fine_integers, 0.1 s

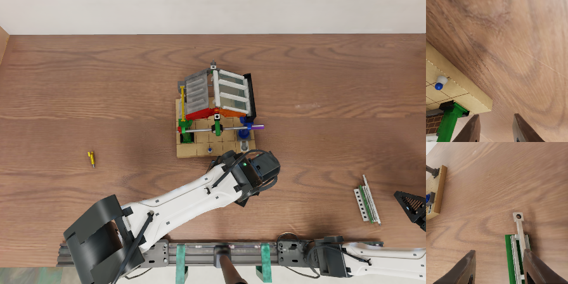R 145 -469 112, 72 46 -51, 1 -75 -66, 35. L 201 34 100, 29 28 -92, -87 47 -13, 25. Camera 62 32 784, 33 -1 -94, 0 -100 0
14514,-46904,11163,-22527,3471,-9724,3509,20147,3415,9991,-14374,23324,1210,2546

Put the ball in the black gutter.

16316,-47470,8827,-21599,3306,-9765,3404,23187,2903,9749,-12126,23470,1678,2440
